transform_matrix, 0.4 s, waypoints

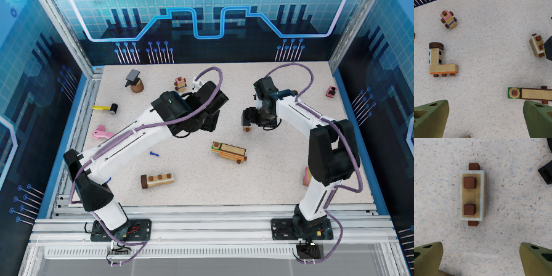R 382 -177 84, 30 14 -94, 0 -99 -15, 69. L 290 33 284, 64 -6 -76, -24 -96 -13, 66. Camera -165 -2 933, 49 1 -87, -1 -100 -2
right matrix: 0.954 0.005 0.299 0.382 -0.040 -0.989 0.143 -0.177 0.296 -0.149 -0.943 0.084; gripper: 0.069
left matrix: 0.727 -0.239 0.644 0.290 -0.267 -0.962 -0.056 0.033 0.633 -0.131 -0.763 0.284; gripper: 0.066

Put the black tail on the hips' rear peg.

right matrix: 0.891 -0.390 0.234 0.410 -0.401 -0.916 -0.001 -0.212 0.215 -0.093 -0.972 0.084
left matrix: 0.724 -0.245 0.644 0.290 -0.271 -0.961 -0.062 0.033 0.634 -0.130 -0.762 0.284; gripper: 0.067
